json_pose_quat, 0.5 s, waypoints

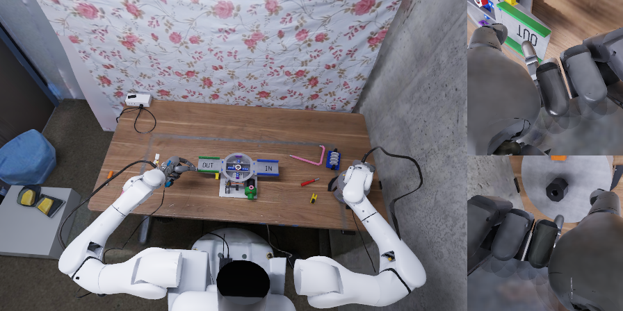R 470 -510 171, -19 -15 -97, -67 74 2, 46, tips -63 -136 230, -61 -195 232, -21 -142 134, -1 -145 130, 17 -145 120. L 475 205 169, -6 -78 -63, 64 46 -62, 22, tips -76 151 215, -74 182 215, -35 150 115, -15 151 116, 7 157 113. Camera -93 26 1264, 51 0 -86, 5 -100 2
{"right": {"position": [0.470, -0.510, 0.171], "rotation": [0.117, 0.357, -0.926, 0.037], "gripper": 0.046, "thumb": [-0.063, -0.136, 0.230], "index": [-0.061, -0.195, 0.232], "middle": [-0.021, -0.142, 0.134], "ring": [-0.001, -0.145, 0.130], "little": [0.017, -0.145, 0.120]}, "left": {"position": [0.475, 0.205, 0.169], "rotation": [0.121, 0.318, 0.845, -0.413], "gripper": 0.022, "thumb": [-0.076, 0.151, 0.215], "index": [-0.074, 0.182, 0.215], "middle": [-0.035, 0.150, 0.115], "ring": [-0.015, 0.151, 0.116], "little": [0.007, 0.157, 0.113]}}

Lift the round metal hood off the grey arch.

{"right": {"position": [0.470, -0.521, 0.171], "rotation": [0.122, 0.347, -0.929, 0.049]}, "left": {"position": [0.476, 0.204, 0.170], "rotation": [0.122, 0.318, 0.845, -0.413], "gripper": 0.025, "thumb": [-0.075, 0.151, 0.215]}}
